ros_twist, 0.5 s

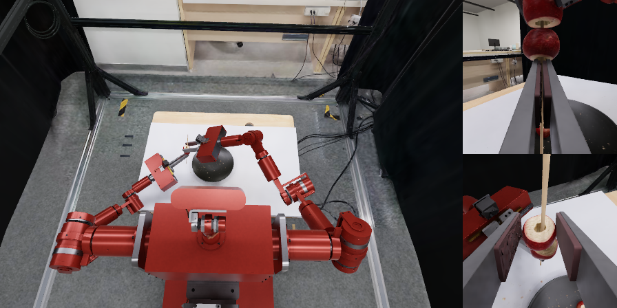R 455 145 208, 14 85 -50, 96 -24 -12, 29. L 448 159 147, 57 -80 17, -82 -58 1, 1. Camera -157 -42 1257, 49 -1 -87, 2 -100 2

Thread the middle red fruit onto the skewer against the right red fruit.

right_twist: {linear: {x: -0.003, y: 0.004, z: 0.001}, angular: {x: 0.01, y: 0.00, z: 0.01}}
right_gripper: {position: 0.041}
left_twist: {linear: {x: 0.000, y: 0.000, z: 0.000}, angular: {x: 0.00, y: 0.00, z: 0.00}}
left_gripper: {position: 0.000}
